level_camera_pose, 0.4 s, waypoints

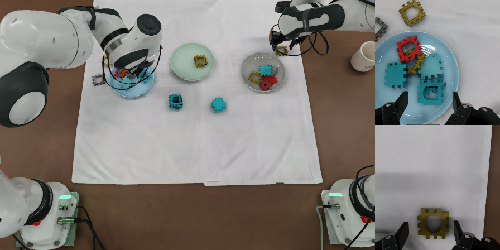R 386 1003 717, -1 100 0, 100 1 5, 70. L -197 963 592, -22 96 19, 65 0 76, 71. Camera 1031, -2 94 34, 100 2 0
R597751429499600500600501505070 L451741398478596519565500576071

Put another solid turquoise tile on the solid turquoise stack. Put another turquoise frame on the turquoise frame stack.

R576741406509599486599489487075 L451741398478596519565501576071
